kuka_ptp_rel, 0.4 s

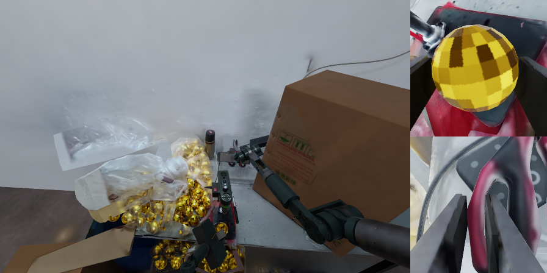R joints -51 100 77 -41 -14 41 29, 789 -144 158, 66 2 -75, -7 -99 -9, 12. L joints -81 -103 151 -66 57 36 -22, 446 -71 54, 64 -43 -64, -76 -48 -44, 54. Torso joints 224. Base. Camera 105 -1 891, 77 -1 -64, -1 -100 0

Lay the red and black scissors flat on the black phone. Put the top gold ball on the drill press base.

R: PTP_REL {A1 0.17, A2 -0.03, A3 0.00, A4 0.68, A5 -0.25, A6 -0.68, A7 0.14}
R: GRIP(0.0)
L: GRIP(42.6)
